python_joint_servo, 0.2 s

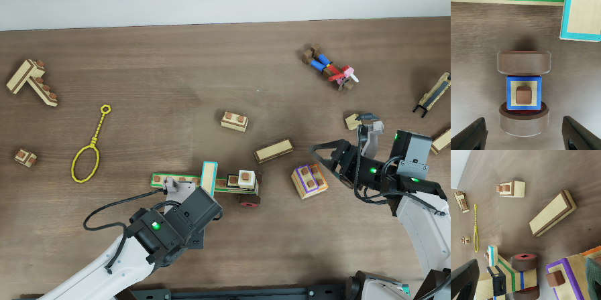R joints -16 74 34 -19 -51 24, 295 -192 119, 52 66 -55, -13 -57 -81, 74. L joints -49 66 41 -54 -11 -44, 160 118 85, 26 -1 -97, -5 -100 0, 53. Camera 29 31 896, 35 -1 -94, -3 -100 0
right.servo_j([-0.273, 1.295, 0.601, -0.324, -0.887, 0.417])
right.gripper.move(0.074)
left.servo_j([-0.855, 1.148, 0.707, -0.942, -0.187, -0.765])
left.gripper.move(0.053)

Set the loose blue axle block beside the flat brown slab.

right.gripper.move(0.075)
left.servo_j([-0.851, 1.165, 0.689, -0.905, -0.186, -0.761])
